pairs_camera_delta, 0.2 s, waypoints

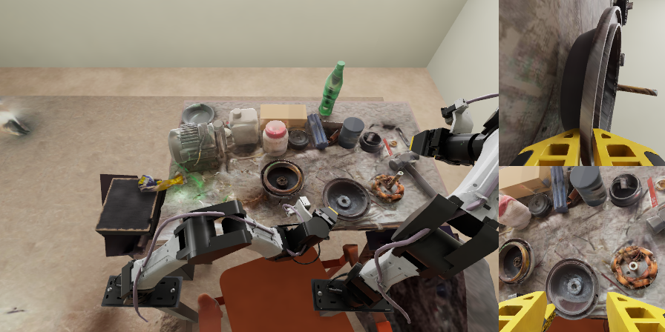R 432 -47 680, -25 -6 97, 94 21 26, 41. L 255 151 851, 69 -36 63, 23 -71 -66, 7. Camera 835, -1 -56 -83

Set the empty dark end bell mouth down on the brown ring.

R: position x=+0 y=+0 z=+0 rotation rx=+0.0 ry=+0.0 rz=+0.1 grip=+1 | L: position x=-1 y=-19 z=-28 rotation rx=+0.8 ry=+0.3 rz=-0.5 grip=-7
